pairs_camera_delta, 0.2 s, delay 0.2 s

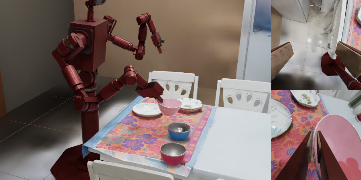R 144 59 1849, 62 57 53, 71 -12 -70, 6. L 202 -307 2507, 38 89 23, -21 33 -92, 74. Base. Head -31 53. Camera 863, 0 -94 -34

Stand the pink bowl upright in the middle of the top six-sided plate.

R: position x=+51 y=-36 z=+92 rotation rx=+0.0 ry=+0.5 rz=-0.5 grip=-6 | base forward=+0 left=+0 turn_left=+0.0 | head pan=+0.1 tilt=+0.0
